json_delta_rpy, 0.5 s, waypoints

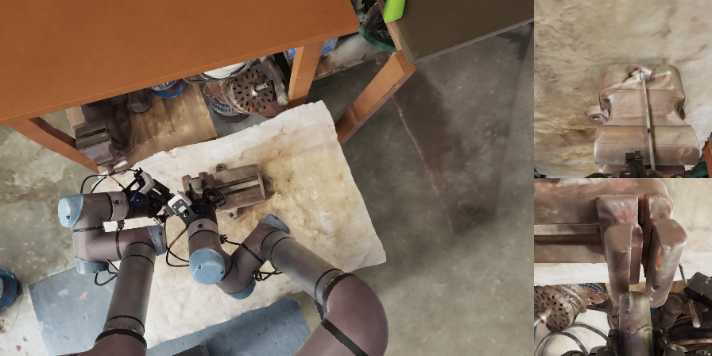R 487 17 188, 76 -9 -64, 12 99 0, 31. L 482 81 139, -9 -76 -64, 99 -11 0, 0. Camera 198 -67 1452, 19 -8 -98, -36 -93 1

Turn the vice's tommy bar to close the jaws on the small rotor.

{"right": {"position": {"x": 0.2, "y": 0.1, "z": -0.2}, "grip": 0.00}, "left": {"position": {"x": 144.8, "y": -20.8, "z": -89.3}, "rotation": {"roll": 0.0, "pitch": 0.1, "yaw": 0.0}, "grip": 0.00}}
